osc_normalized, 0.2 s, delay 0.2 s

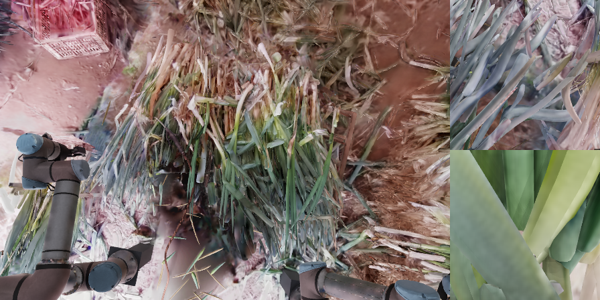R 230 -1108 501, -10 -24 -97, -99 8 8, 47. L 471 710 641, -1 0 -100, -42 91 0, 87. Camera 405 5 1937, 16 3 -99, 17 -99 0

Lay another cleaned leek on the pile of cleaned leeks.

[0.009, 0.019, 0.073, 0.000, 0.000, 0.000, -0.06, 0.000, 0.000, 0.000, 0.000, 0.000, 0.000, -0.99]
